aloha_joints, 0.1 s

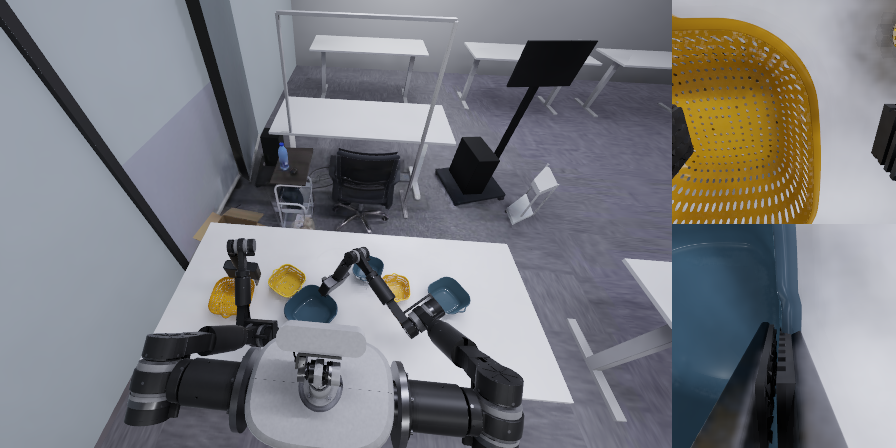R joints -47 100 52 -60 39 93 -9, 483 50 78, -13 35 -93, 74 -59 -32, 2. L joints -114 -108 88 -106 22 128 9, 488 419 122, 2 -1 -100, -1 -100 1, 80. Camera -118 -30 1270, 66 5 -75, 9 -100 2
[-1.996, -1.885, 1.533, -1.846, 0.379, 2.226, 0.162, 1.00, -0.827, 1.741, 0.915, -1.051, 0.689, 1.617, -0.162, 0.03]

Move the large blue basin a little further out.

[-1.996, -1.885, 1.533, -1.846, 0.379, 2.226, 0.162, 1.00, -0.810, 1.744, 0.916, -1.071, 0.692, 1.646, -0.141, 0.00]
